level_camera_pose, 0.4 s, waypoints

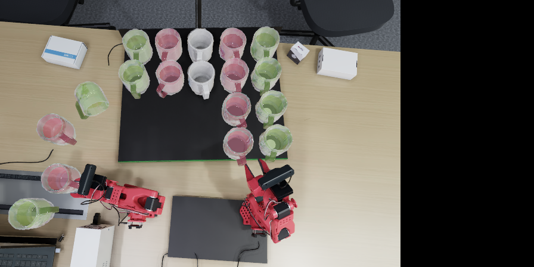R 148 730 98, -32 60 73, -92 -1 -40, 36. L -391 838 47, -87 46 18, 21 0 98, 35. Camera 919, 0 97 25, 100 0 0
R537682275468560573408499460036 L402709262413546518521500598035

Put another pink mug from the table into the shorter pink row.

L402709260413547515517500599000
